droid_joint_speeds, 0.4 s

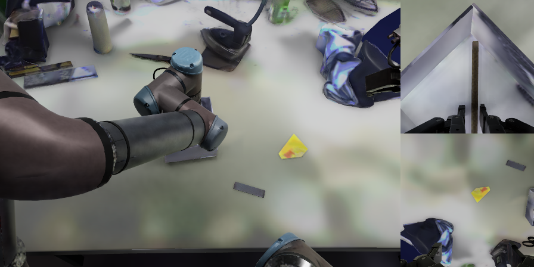R joints 45 -127 110 -95 -71 -40, 373 -360 425, 49 -2 -87, 1 100 -2, 87. L joints 50 -63 104 -130 -90 -3, 537 27 26, 0 0 -100, 59 80 0, 22. Camera -1 6 856, 54 -2 -84, -1 -100 2

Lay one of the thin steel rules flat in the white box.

[0.00, 0.00, 0.00, 0.00, 0.00, 0.00, 0.01, 0.05, -0.26, -0.08, 0.33, 0.00, -0.30, 0.47]
